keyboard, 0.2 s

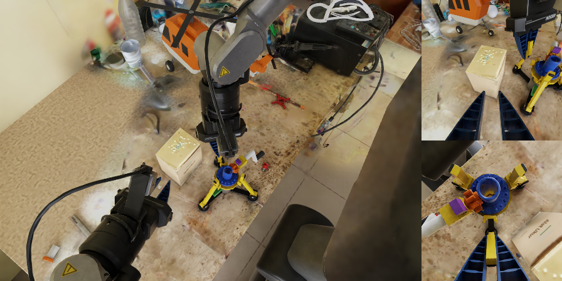R 28 636 313, 6 95 -29, -98 0 -20, 10. L -114 588 206, 29 50 81, 94 0 -34, 20. Camera 733, 0 88 48, 100 0 0

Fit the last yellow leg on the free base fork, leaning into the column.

R> f1 s4 i3 j1 x10
